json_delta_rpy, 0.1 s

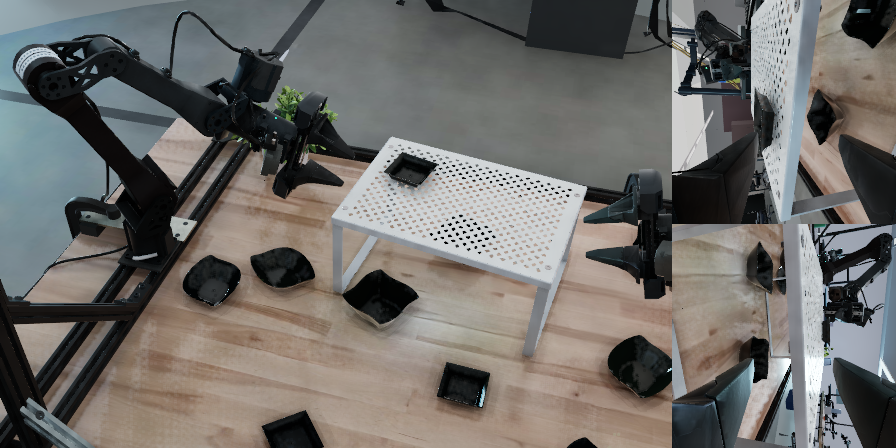R 79 -202 153, -2 96 -27, 10 27 96, 54. L 128 179 159, -10 -96 -28, -3 28 -96, 55. Camera -801 -92 861, 73 22 -64, 29 -96 0

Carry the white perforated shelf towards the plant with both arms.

{"right": {"rotation": {"roll": 0.0, "pitch": 0.0, "yaw": 0.2}, "grip": 0.69}, "left": {"position": {"x": 0.2, "y": 0.6, "z": -0.7}, "rotation": {"roll": -0.4, "pitch": 0.4, "yaw": 0.1}, "grip": 0.68}}
